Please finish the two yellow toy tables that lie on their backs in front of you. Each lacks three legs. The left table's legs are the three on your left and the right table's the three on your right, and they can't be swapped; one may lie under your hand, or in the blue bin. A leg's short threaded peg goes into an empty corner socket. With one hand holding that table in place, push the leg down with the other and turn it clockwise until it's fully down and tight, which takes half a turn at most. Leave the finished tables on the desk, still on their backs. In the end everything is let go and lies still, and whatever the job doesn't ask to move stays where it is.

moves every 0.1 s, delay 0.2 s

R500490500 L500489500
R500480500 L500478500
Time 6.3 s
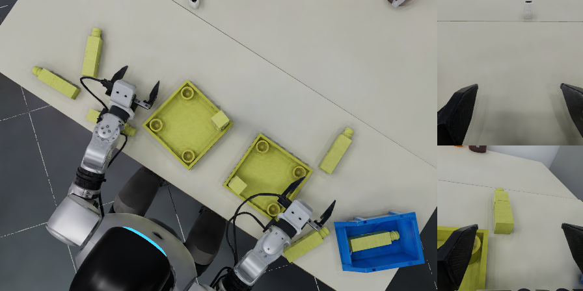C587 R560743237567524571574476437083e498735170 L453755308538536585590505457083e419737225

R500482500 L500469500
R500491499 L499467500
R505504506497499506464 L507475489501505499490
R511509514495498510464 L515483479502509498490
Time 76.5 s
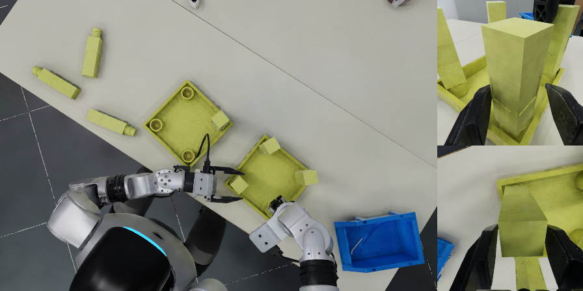C587 R536739223499600498434501575041e540671185 L516746238599514491491499400052e423737233

R499469501500499500509 L475491505501499497509
R498460500500500501505 L466491504500500498505
R497470499 L474491503
R490485511498507507523 L476492509501503501490
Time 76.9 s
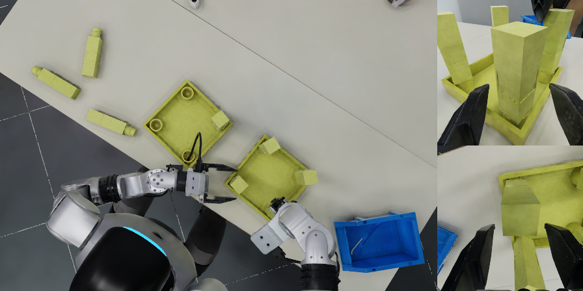C587 R536732224501600499433502574049e539670184 L510745239599513493493499400060e418735233

R484496523496514511523 L473498516503505506490
R482499529496517512512 L468501521504506510494
R485500526496517511500 L467502523503506512500
R487500525497515511500 L466501524503506512500
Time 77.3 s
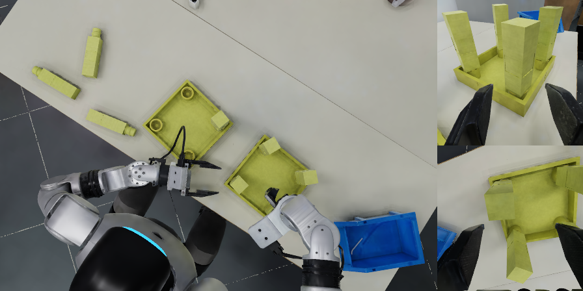C587 R533726229494600496439499579071e538668188 L500744242598517488488501401052e409730235

R492499516498511507500 L478500517502503507500
R491498518498510507500 L478500518502502507500
R488498522498511508500 L473501521503503509500
R484498528498513510500 L465503526504504512500
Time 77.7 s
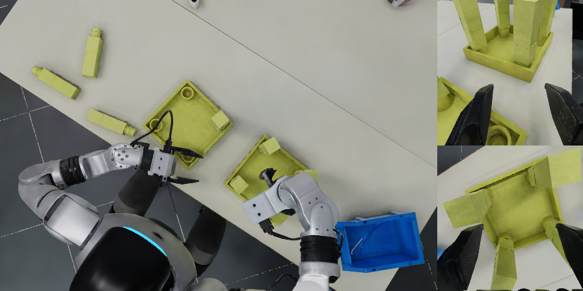C587 R528727236483598493452498587071e538668197 L490745248594530482480502402051e402723241

R489497521499510507500 L476501520503502508500
R489496522499510507500 L476500522504501508500
R487497526499511508500 L472501524505502510500
R483497532499513510500 L465502529506503512500
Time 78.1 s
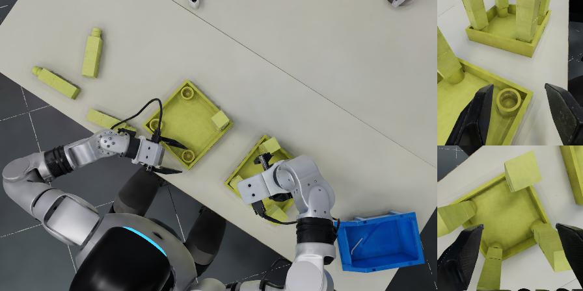C587 R524727244474596492462497592071e537669204 L480746253588542478474502403051e397716244

R489495524500511507500 L476500523504501508500
R489495525499511507500 L475500524504500508500
R487495528498512507500 L470500526505501510500
R483496534498514509500 L463501530507502513500
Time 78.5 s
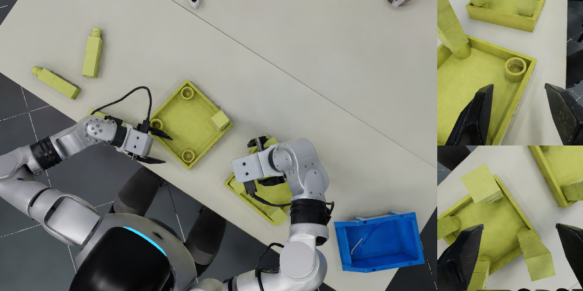C587 R519728252465593493473498596071e534672211 L470747259581553475469502405051e395709246

R491494524500511506500 L475498524506501508500
R491493524500511507500 L475498524506501508500
R489494526499512507500 L470499527506501511500
R486494531499514509500 L463501531508501514500
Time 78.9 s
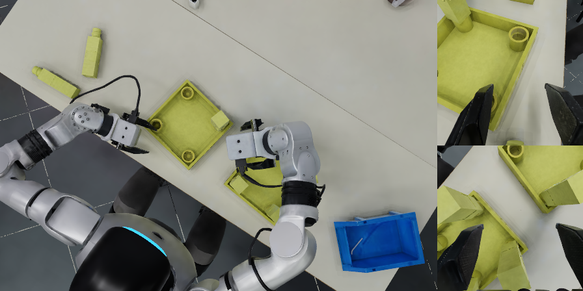C587 R514728261457590494485499599071e530676219 L460748265573563474465502406051e393703247

R488493530499516509500 L462500532508501514500
R489492529499516509500 L461500531508502514500
R490492527499516509500 L462499531508502514500
R496493518500511506500 L461498531509502514500
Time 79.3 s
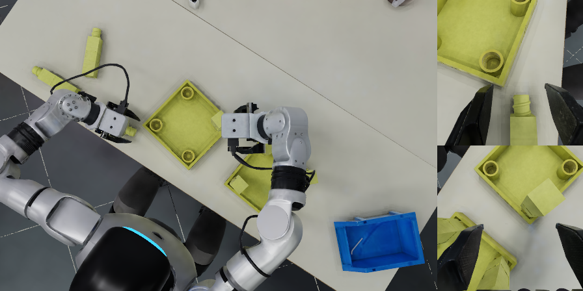C587 R508728270448586498500502600071e526681225 L448750272561575475461501408051e393699248

R502493510501506503500 L461498531510502515500
R503495504 L463498530509502514500
R501496502 L462497529509501514500
R501496501 L459499528509501515500
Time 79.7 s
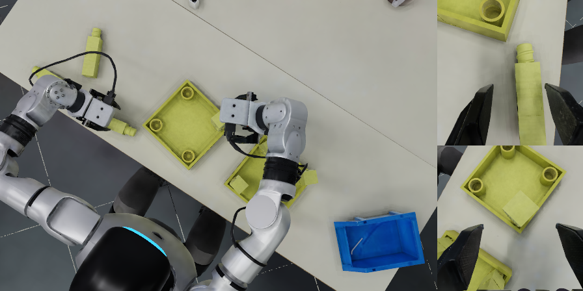C587 R506727275443582503510504599071e521684229 L436751279546586478456501410051e394696250

R501496502 L461498526508501515500
R501496502 L462498527509501515500
R502497502 L461498525508500515500
L463497523508500515500
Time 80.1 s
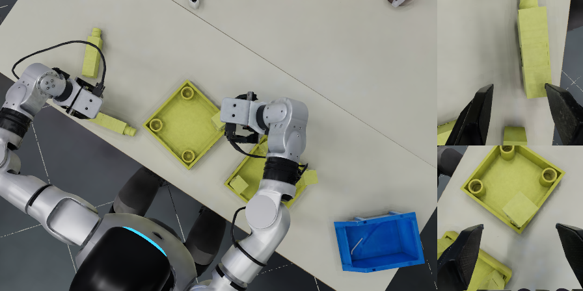C587 R506727276442582503511504599071e521684229 L424752287532593483452501412051e395696252

L473496517506499510500e503491505
L477496514505499509500
L480496514505498507500
L481496515505498507500
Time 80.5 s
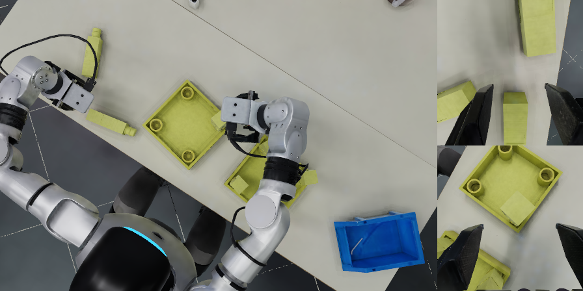C587 R506726276443582504511503599071e521684229 L415753291517598488449498414051e396695254

L482496513505498507500
L484495511505498506500
L485495510504498505500
L486494512504498504500
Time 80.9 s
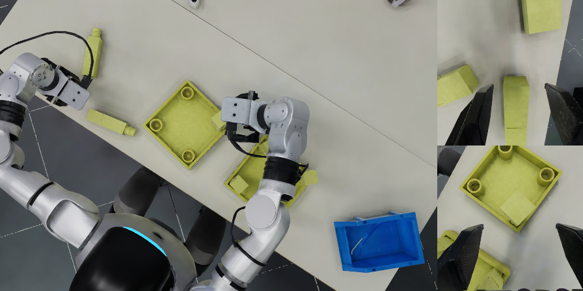C587 R506726276443582504511503599071e521684229 L410753294510599491448497414051e397695255

L486494512505498504500
L486495510504498505500e502493503
L489494508504498503500
L491494507503497502500
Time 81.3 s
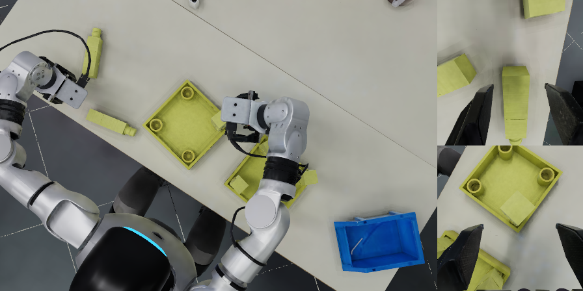C587 R506726276443582504511503599071e521684229 L407754296506600493448497415051e398695256

L494494506502497500500
L494493507503497501500
L495493507503497501500
L495493506503497501500
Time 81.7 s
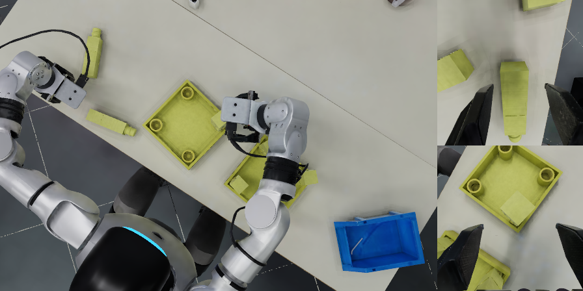C587 R506726276443582504511503599071e521684229 L406754296504600494447497415051e398694256

L498494507503498500500
L499496505
L498497503
L499499501
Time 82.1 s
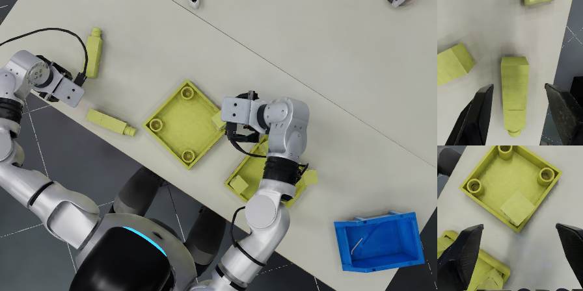C587 R506726276443582504511503599071e521684229 L405753297503600495449498414051e398693256

hold
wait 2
R493509501501500500500 L499505501
R487517502502499499500 L499511502
R483524501 L498518501
